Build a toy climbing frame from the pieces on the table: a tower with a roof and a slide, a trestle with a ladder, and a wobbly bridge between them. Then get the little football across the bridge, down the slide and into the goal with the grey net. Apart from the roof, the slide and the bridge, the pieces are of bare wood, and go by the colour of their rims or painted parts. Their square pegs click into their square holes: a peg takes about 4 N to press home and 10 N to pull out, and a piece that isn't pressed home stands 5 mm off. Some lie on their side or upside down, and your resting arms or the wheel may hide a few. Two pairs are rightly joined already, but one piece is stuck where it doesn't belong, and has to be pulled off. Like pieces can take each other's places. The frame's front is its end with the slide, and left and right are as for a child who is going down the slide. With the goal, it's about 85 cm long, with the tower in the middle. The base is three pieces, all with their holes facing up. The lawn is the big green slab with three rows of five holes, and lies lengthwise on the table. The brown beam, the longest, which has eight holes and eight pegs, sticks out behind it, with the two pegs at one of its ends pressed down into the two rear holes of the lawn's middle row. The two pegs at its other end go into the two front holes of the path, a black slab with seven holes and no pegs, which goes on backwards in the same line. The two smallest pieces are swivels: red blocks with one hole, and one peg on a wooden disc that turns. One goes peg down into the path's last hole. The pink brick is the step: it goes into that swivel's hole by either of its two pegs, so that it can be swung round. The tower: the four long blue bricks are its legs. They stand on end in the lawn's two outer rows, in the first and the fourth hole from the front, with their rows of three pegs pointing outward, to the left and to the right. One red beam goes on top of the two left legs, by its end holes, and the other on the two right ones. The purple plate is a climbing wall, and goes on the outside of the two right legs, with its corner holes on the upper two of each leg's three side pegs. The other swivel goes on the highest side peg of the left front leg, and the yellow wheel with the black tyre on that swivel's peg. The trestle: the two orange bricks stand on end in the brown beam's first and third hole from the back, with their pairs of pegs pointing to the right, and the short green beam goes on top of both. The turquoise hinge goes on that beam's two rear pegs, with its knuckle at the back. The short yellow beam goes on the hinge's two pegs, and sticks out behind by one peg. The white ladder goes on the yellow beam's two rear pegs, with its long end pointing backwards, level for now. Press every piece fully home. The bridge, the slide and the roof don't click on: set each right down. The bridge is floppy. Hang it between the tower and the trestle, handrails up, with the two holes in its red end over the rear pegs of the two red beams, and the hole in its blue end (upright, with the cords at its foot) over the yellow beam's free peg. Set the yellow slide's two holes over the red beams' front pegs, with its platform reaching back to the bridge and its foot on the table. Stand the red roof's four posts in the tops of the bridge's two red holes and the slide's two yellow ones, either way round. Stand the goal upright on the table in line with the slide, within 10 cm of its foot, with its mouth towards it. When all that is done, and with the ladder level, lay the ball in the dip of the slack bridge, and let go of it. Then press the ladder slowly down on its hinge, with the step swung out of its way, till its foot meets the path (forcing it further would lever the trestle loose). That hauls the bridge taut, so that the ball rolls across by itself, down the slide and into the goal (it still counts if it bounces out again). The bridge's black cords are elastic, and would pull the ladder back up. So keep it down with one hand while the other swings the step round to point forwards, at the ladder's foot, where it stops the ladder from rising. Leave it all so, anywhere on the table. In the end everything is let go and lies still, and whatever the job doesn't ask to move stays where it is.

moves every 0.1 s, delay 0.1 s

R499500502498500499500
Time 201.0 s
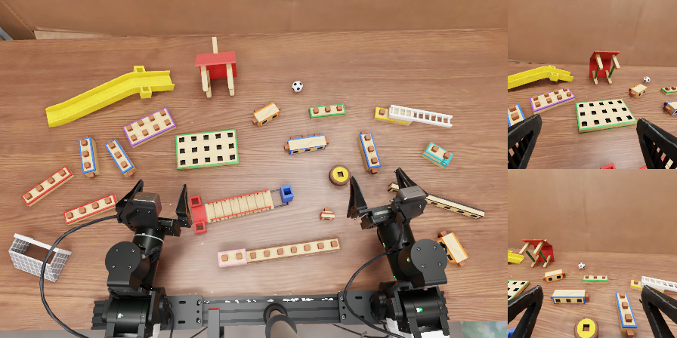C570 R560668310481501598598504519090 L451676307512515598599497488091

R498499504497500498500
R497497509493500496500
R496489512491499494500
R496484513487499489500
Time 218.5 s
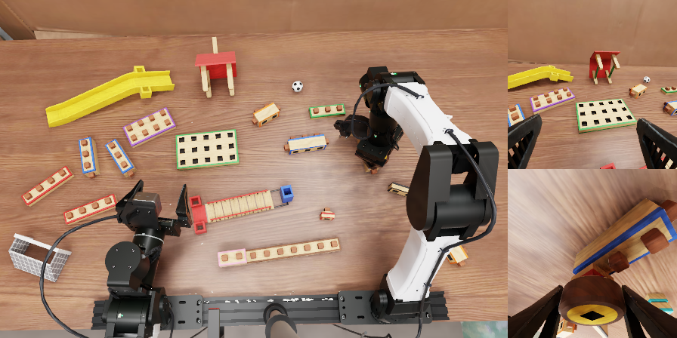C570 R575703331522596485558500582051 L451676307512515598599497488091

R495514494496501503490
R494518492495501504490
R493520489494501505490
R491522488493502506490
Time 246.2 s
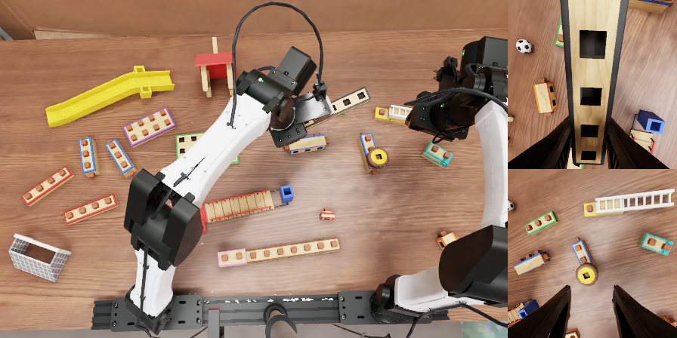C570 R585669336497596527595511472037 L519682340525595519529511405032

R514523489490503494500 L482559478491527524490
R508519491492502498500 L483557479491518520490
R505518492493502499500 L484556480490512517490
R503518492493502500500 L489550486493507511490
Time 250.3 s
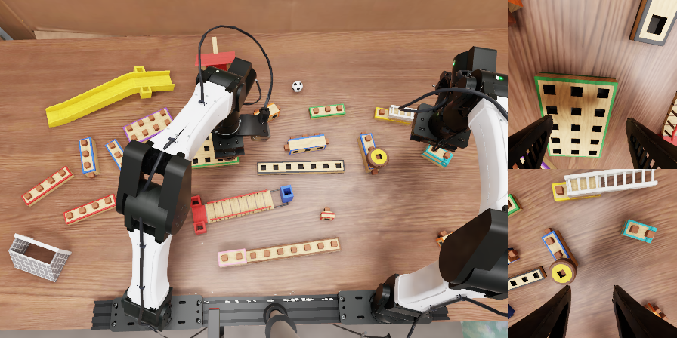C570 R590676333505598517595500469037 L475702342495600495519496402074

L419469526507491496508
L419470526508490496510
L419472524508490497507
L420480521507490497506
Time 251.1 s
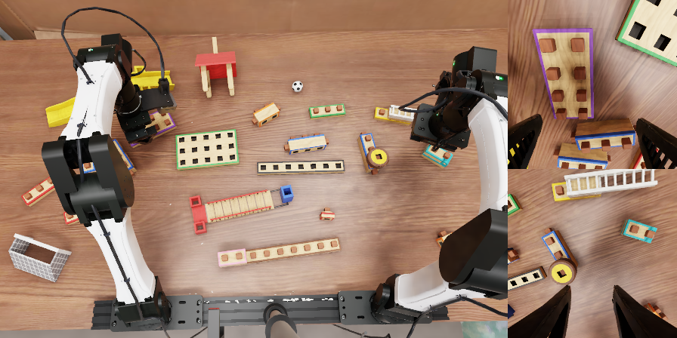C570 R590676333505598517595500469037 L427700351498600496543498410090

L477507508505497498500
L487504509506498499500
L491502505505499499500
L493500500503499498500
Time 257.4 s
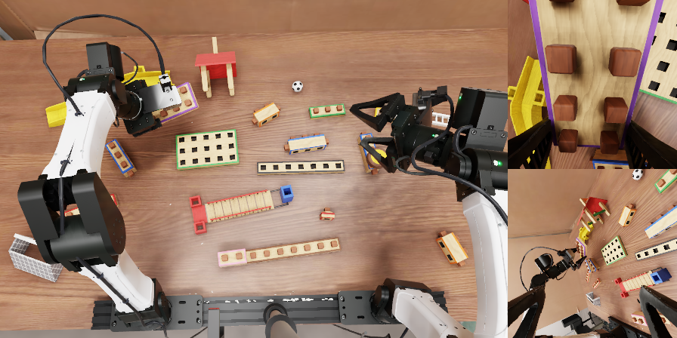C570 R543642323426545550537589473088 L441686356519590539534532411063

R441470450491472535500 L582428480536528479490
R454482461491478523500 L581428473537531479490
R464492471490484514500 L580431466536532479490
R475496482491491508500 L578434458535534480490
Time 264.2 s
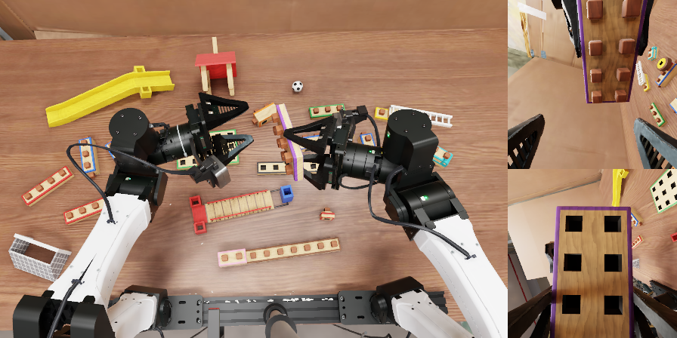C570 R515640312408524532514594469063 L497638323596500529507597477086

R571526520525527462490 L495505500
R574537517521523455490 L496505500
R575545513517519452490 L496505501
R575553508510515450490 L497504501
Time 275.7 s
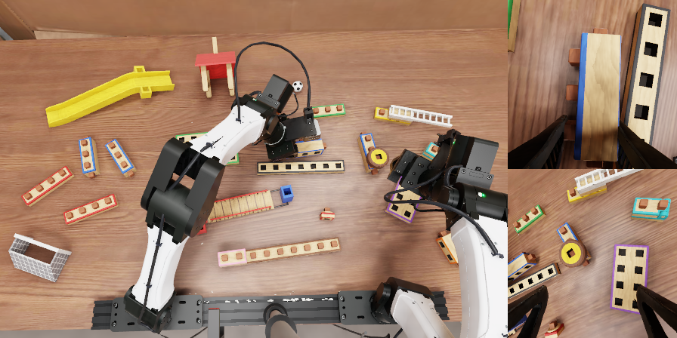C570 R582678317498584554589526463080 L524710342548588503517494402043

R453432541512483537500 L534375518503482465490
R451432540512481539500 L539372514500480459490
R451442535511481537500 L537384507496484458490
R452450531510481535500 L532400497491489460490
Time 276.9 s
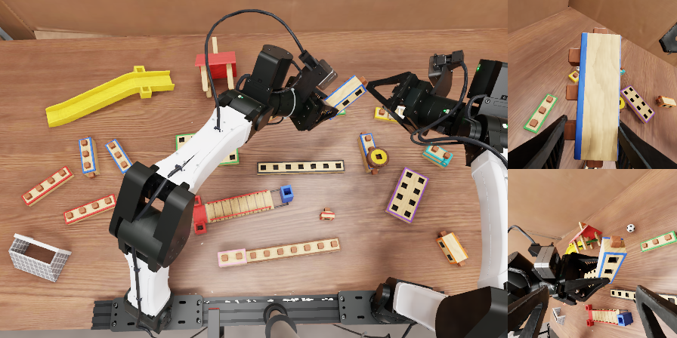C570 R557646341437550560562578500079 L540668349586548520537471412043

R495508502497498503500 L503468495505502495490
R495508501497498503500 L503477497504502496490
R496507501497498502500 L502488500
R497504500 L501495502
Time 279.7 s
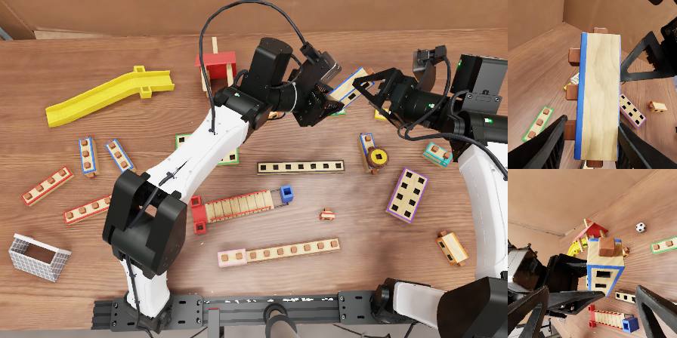C570 R550648345434548557561579504079 L541659348588542520533474409043

R495514511497504500500
R498511508497504500500
R500510506497504500500
R502508504498504499500
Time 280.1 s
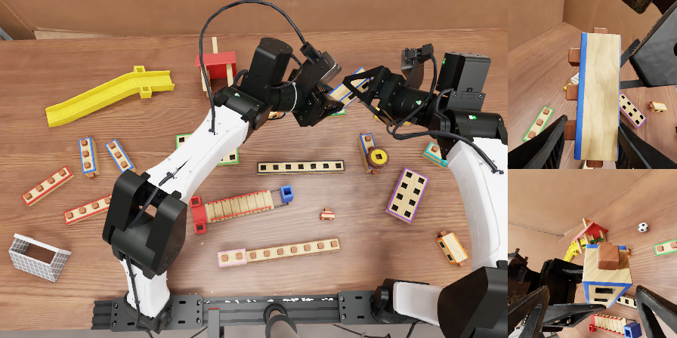C570 R547650347434548557561579503079 L541659348588542520533474409043

R503506503499504499500
R503506503499503499500
R503505502499503500500
R503504502499503500500
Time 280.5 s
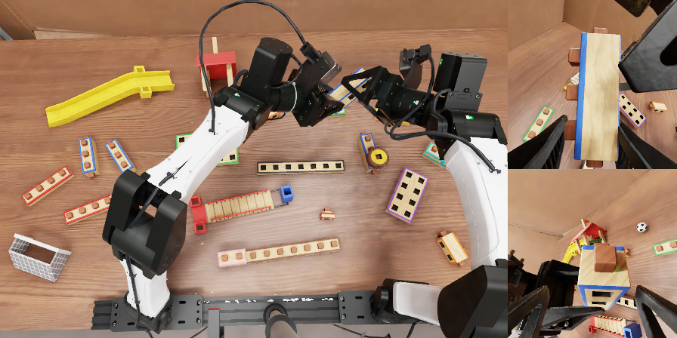C570 R547651348434549558561579502079 L541659348588542520533474409043

R503503501498503500500
R502501501499502500460
R501500501500501500460
R501500500500500500460
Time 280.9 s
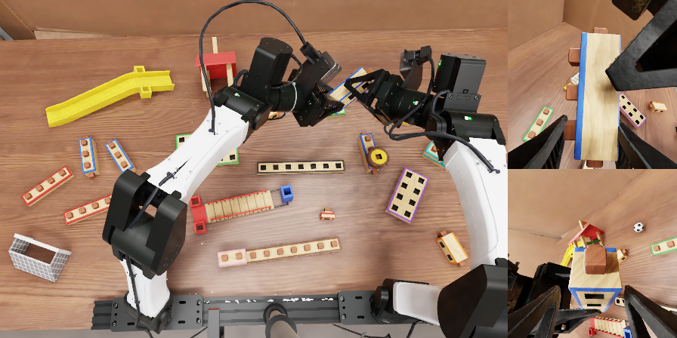C570 R548652348436550558561579499040 L541659348588542520533474409043

R500500500500500500460
R499498500500499500469
R499498500500499500469
R499498500501499500469
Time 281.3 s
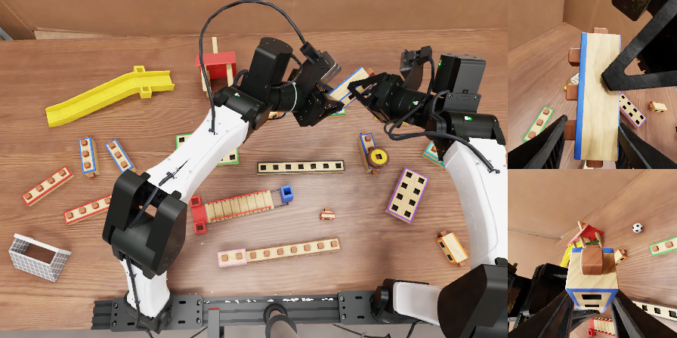C570 R548652348436550559561579499031 L541659348588542520533474409043

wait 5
L499501500499500500523
L500501500499500500523
L500501500499500500520
hold
hold
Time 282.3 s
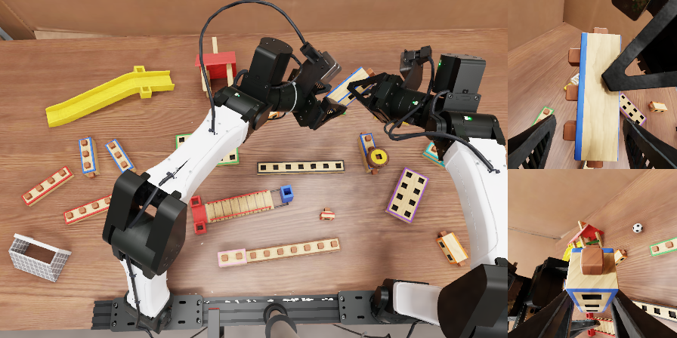C570 R548652348436550559561579500031 L541659348588542520533474409065

hold
L496500501
L493499502500499501500
L487496501
L483492498
L476487497
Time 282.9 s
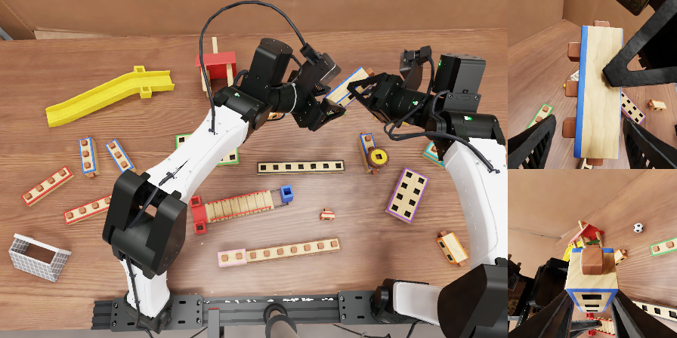C570 R548652348436550558561579500031 L540660347588544520534473410065

L471482495
L473479493
L478481492503501498500
R506501496500501494490 L485487492
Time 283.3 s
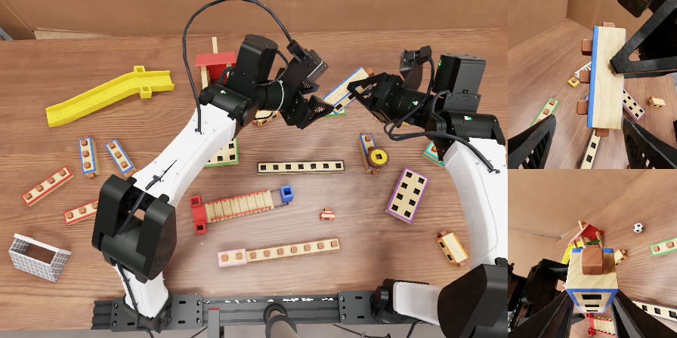C570 R548652348436550558561579500031 L534657347588544521535473410065

R512502492500502489490 L489492493
R523506484502498473490 L492494495
R532506478504494460490 L492494495
R540509473508486449490 L492494496
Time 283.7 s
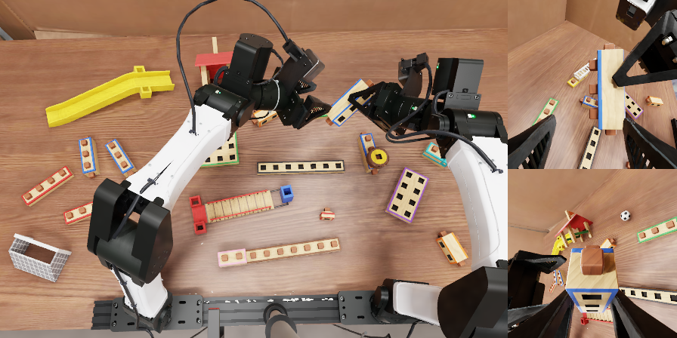C570 R550657342441563551570571494031 L533656347588543520534473410065

R546513471509479443490 L492494496
R548518468506472442490 L494493497
R550522466501467442490 L496495498
R551524465496463444490 L498498498
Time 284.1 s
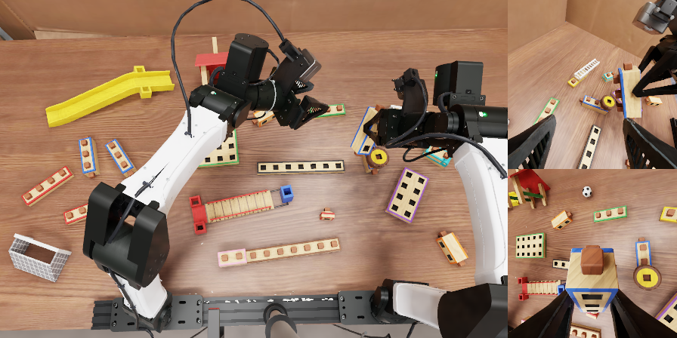C570 R560664330468586539595530512031 L531654346588542521534474410065

R551525463492460446490
R552529460487459449490 L500502500
R553536455481458451490
R552540454477461455490
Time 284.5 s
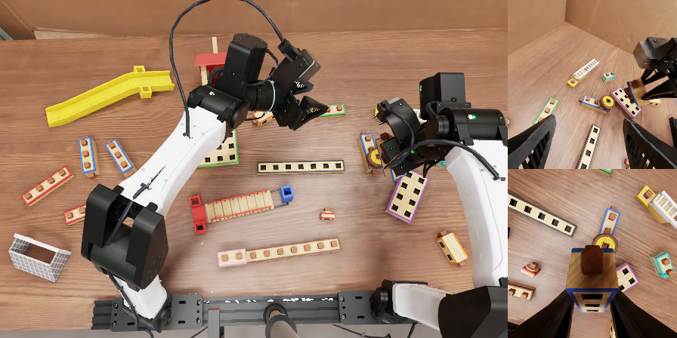C570 R572673319500598522586489550031 L531654345588542520533474409065

R551540455475464458490
R544535462477473466490
R537530470480480472490
R527526480483488480490
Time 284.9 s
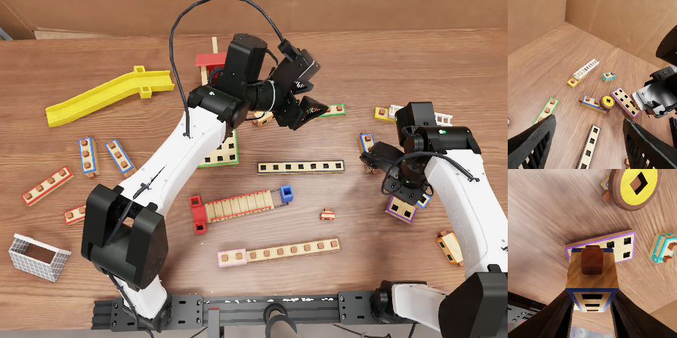C570 R583686307529596503557480579031 L531654345588542520533474409065

R520527484483493486490
R515521488487496490490
R511516489490497492490
R510509491494498494490
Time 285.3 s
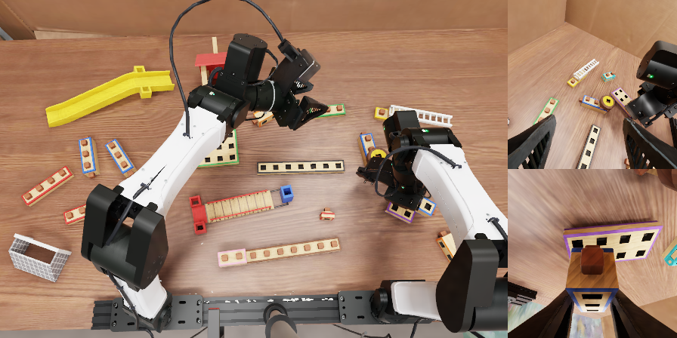C570 R587694304538592492549487586031 L531654345588542520533474409065

R509506492496499494490
R508504491496499495490
R508504491497499495490
R508504491497499495490
R508504491497500495490
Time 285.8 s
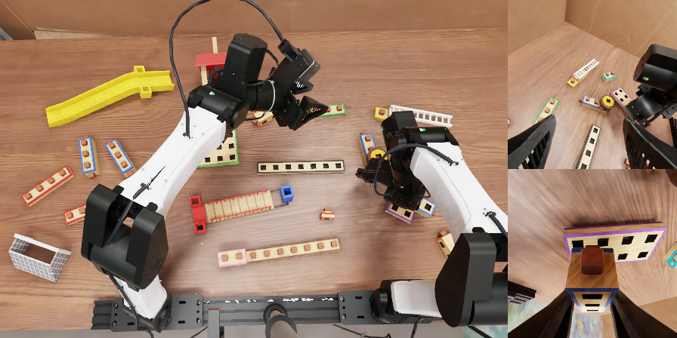C570 R588695303540591490548488587031 L531654345588542520533474409065

R507502494498500496490
R505501497499500497490
R503501498
hold
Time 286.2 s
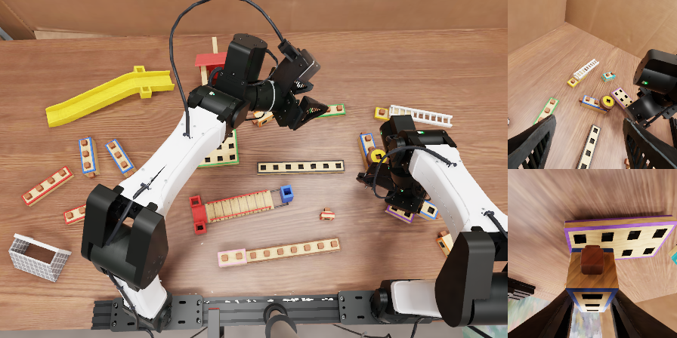C570 R589695302543590489547488587031 L531654345588542520533474409065

hold
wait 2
R500501499499500500490
R500503498498500500490
R499506497496500500490
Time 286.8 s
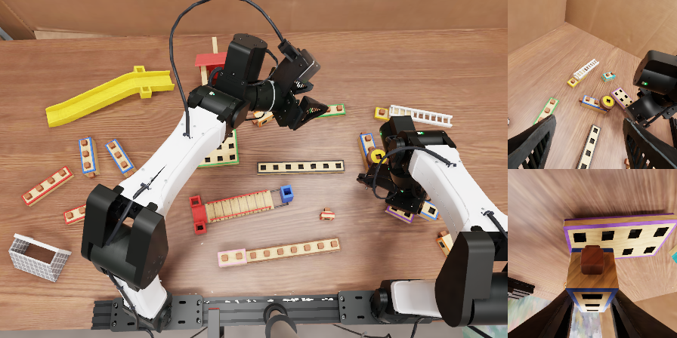C570 R589695301543589488547489588031 L531654345588542520533474409065

R499508495494501500490
R499510495493501500490
R499510496494501500490
R499507496495501500490
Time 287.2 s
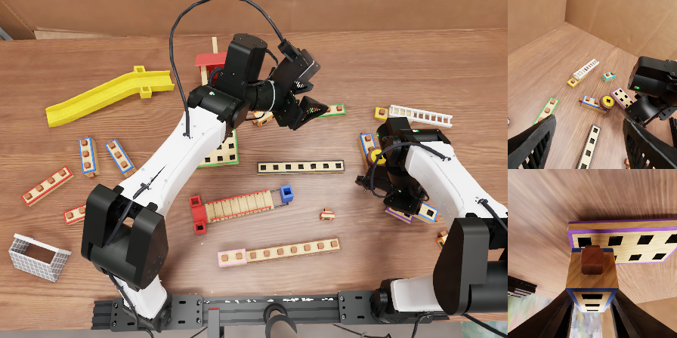C570 R589699300543588482547495588031 L531654345588542520533474409065

R499504497497501501490
R499502498
R499501498
R499501498
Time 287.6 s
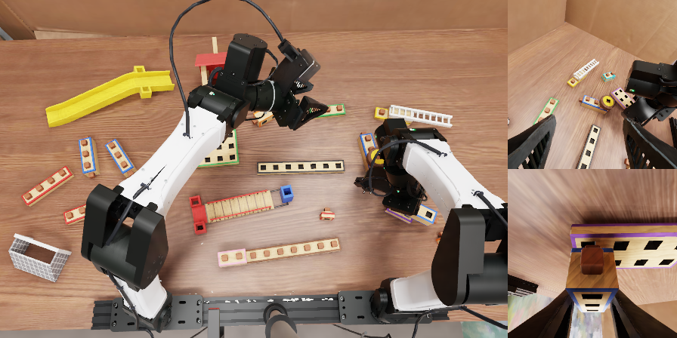C570 R589700300543588480547497588031 L531654345588542520533474409065

R499501498
R499501498
R499501498
R498501498
R498500499
R498500499
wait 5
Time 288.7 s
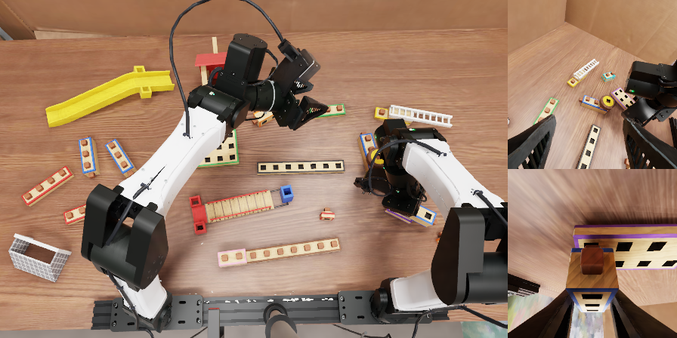C570 R589700299543588479548498588031 L531654345588542520533474409065

hold
R501500501
hold
R500500500
R500500500499499499490
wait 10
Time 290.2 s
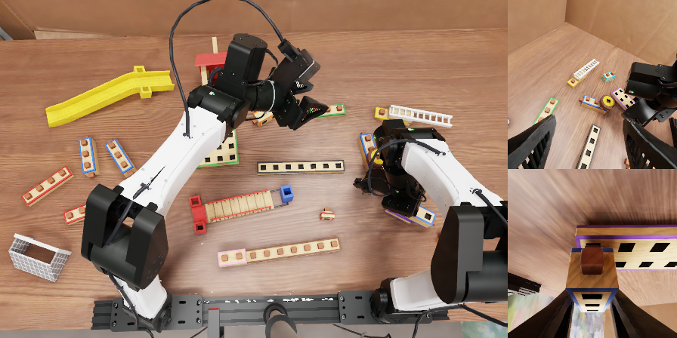C570 R589700299543588479547498588031 L531654345588542520533474409065

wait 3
R501500501
R501499502
R501499502
R501499502
R501499502
R501499502
hold
hold
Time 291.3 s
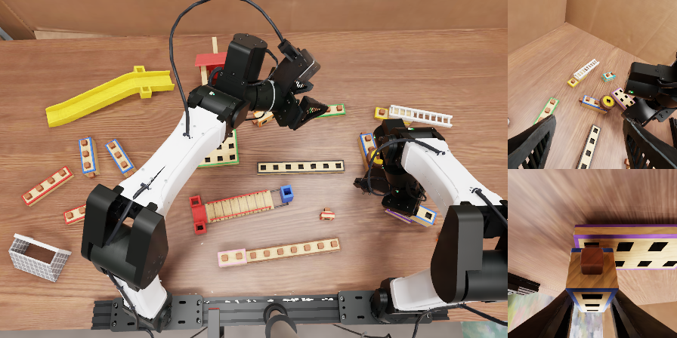C570 R589700300543588479547498588031 L531654345588542520533474409065

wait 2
R500501500
R499501499
R500503499498500500490
R500505498
R500506498497500500490
R500505498497500500490
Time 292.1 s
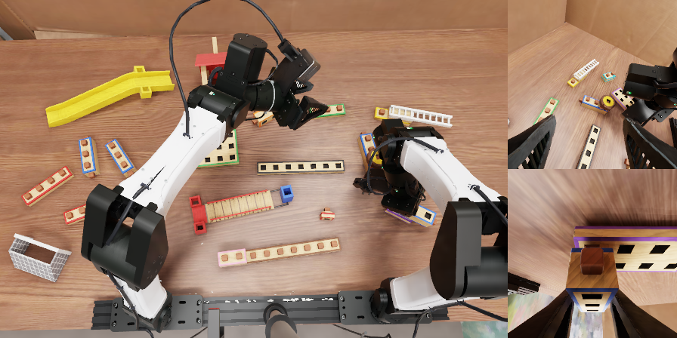C570 R589701299544587477547499588031 L531654345588542520533474409065

R499505497
R499504498
R499502499
R499502498
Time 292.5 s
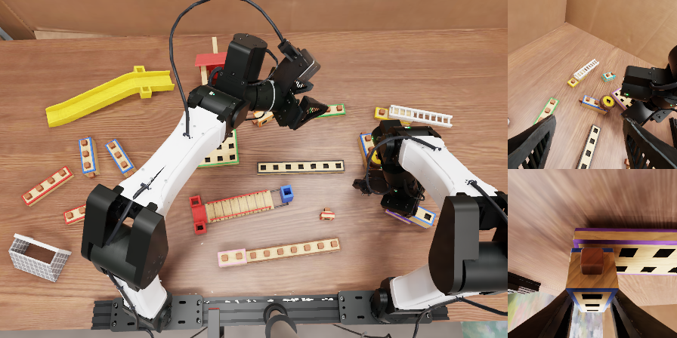C570 R589702299544586476547501588031 L531654345588542520533474409065

R499502498
R500502498
R500502498
R499502498
R499502499
R499502498
R500502498
R500501498
R499501497
R499501498
R499501498
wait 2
R498504499500501502490
R496508500
R493510498500502505490
R490512497500502507490
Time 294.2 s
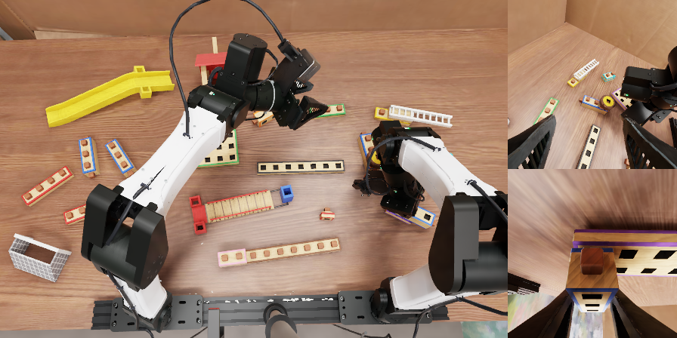C570 R589702299544587476547501588031 L531654345588542520533474409065

R486515496499503509490
R482518494499503511490
R479520492498504514490
R476522490498504516490
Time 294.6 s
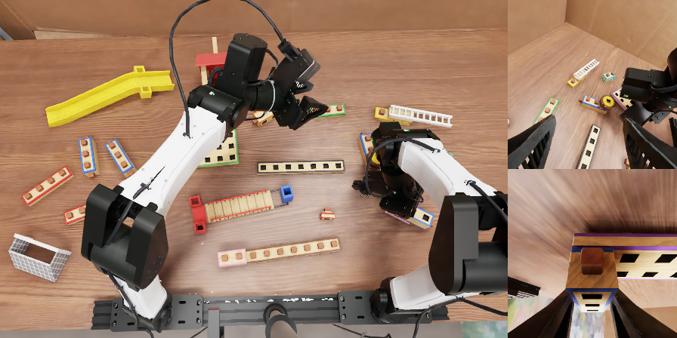C570 R589703299543587477548500588031 L531654346588542520533474409065

R473524488497504517490
R471526487496504519490
R471526488496505519490
R471525489496505519490
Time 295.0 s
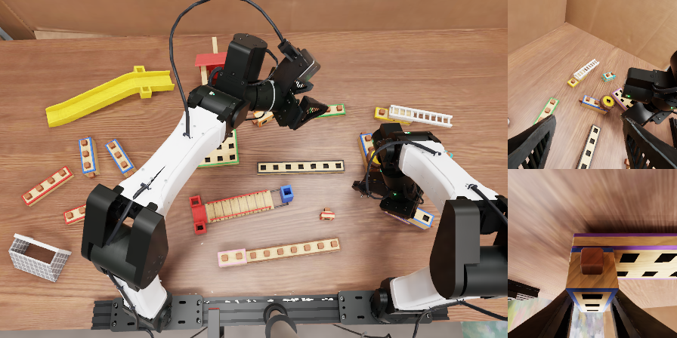C570 R589704299543587478547498588031 L531654346588542520533474409065

R471525490496504518490
R471525489496504518490
R479517493497503514490
R487509496498502509490
R493505497498501505490
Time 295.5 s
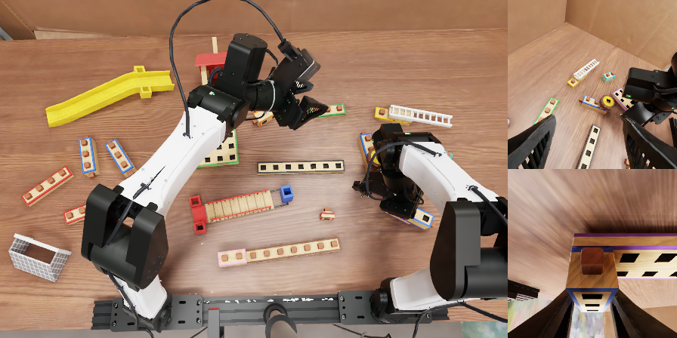C570 R589704299543588479547498588031 L531654346588542520533474409065

R498500498498499501490
R500497499498499500490
R502495501499499499490
R502495501
R501496501
R501496503
R501496503
R500496503
R500496503
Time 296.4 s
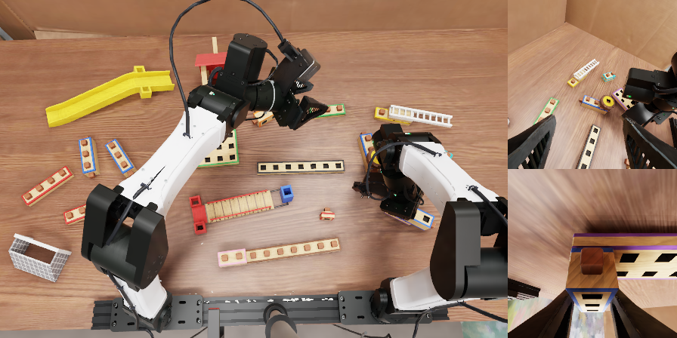C570 R589703298543587478547499588031 L531654346588542520533474409065

R501497504
R501497505
R501497505
R500497504
